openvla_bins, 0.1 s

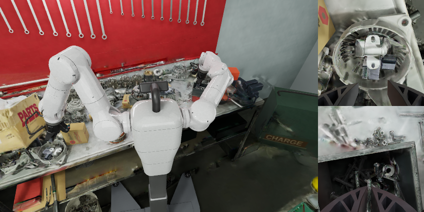R 317 -163 1438, -8 61 78, 40 -70 59, 3. L -588 181 1006, -37 68 63, -3 67 -74, 39. Camera 958, 0 -76 -65

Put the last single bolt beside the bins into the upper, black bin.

131 130 130 127 128 128 0 128 128 128 128 128 128 129
